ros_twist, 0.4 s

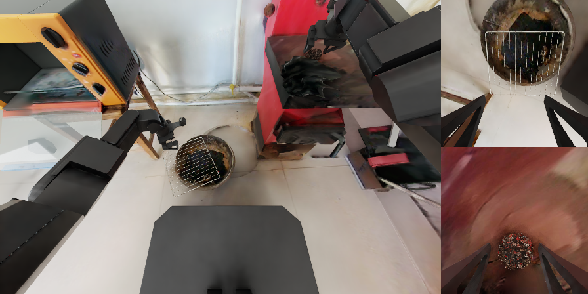R 826 -348 615, 44 -3 -90, -8 -100 -1, 74. L 584 254 334, 9 -18 -98, -91 -41 -1, 90. Base. Camera 219 26 898, 50 0 -86, 0 -100 0

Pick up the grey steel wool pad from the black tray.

right_twist: {linear: {x: 0.002, y: 0.007, z: -0.011}, angular: {x: -0.01, y: 0.00, z: 0.02}}
right_gripper: {position: 0.073}
left_twist: {linear: {x: 0.000, y: 0.000, z: 0.000}, angular: {x: 0.00, y: 0.00, z: 0.00}}
left_gripper: {position: 0.090}
cmd_vel: {linear: {x: 0.000, y: 0.000}, angular: {z: 0.000}}
